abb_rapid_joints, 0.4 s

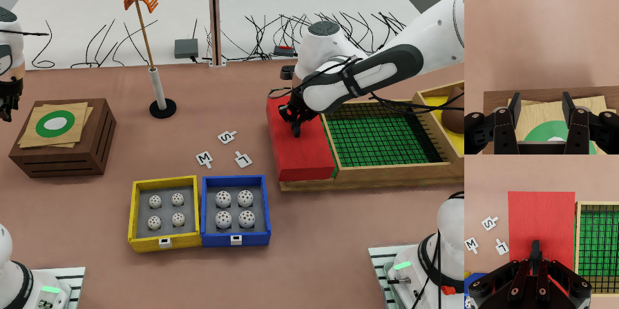R joints -1 6 34 -134 -10 142 41, 447 -240 153, 7 0 -100, -2 -100 0, 17. L joints 10 -1 -6 -134 35 129 -106, 502 646 217, 2 45 -89, 100 -5 0, 50. Camera -195 7 869, 60 -4 -80, -7 -100 0
T_ROB_R: MoveAbsJ [-1.0,6.1,33.8,-133.6,-9.9,141.7,40.6], vmax, fine, tool0;
T_ROB_R: g_MoveTo 17.4;
T_ROB_L: MoveAbsJ [9.9,-1.0,-5.5,-133.7,35.1,129.3,-106.3], vmax, fine, tool0;
T_ROB_L: g_MoveTo 49.7;

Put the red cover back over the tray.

T_ROB_R: g_MoveTo 0.0;
T_ROB_L: MoveAbsJ [10.5,7.5,-4.6,-129.7,38.7,132.0,-110.9], vmax, fine, tool0;
T_ROB_L: g_MoveTo 49.9;
